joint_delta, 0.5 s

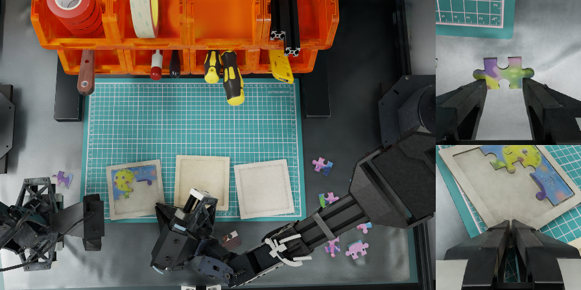R joints 34 45 -7 -73 57 101, -164 76 18, 52 67 -53, 85 -45 26, 0. L joints -44 0 42 1 50 -48, -185 271 34, 3 2 -100, -100 -6 -3, 28. Camera -186 -10 790, 19 -3 -98, -2 -100 3

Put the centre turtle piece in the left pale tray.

R503501503506495498500 L632568395511536605496
